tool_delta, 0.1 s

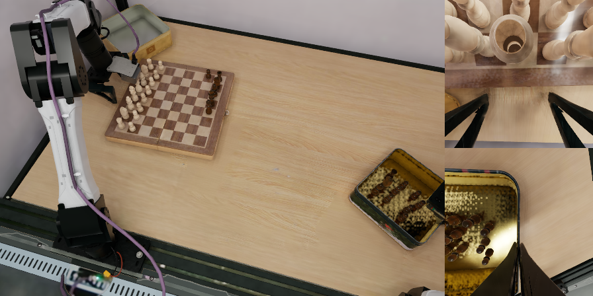R 469 679 234, 11 99 0, 65 -7 -75, 3. L -294 707 634, 20 98 -5, -21 -1 -98, 86. Camera 725, 0 85 52, 100 0 0

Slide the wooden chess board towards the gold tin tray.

R491503500500500499499 L507503501499501500500
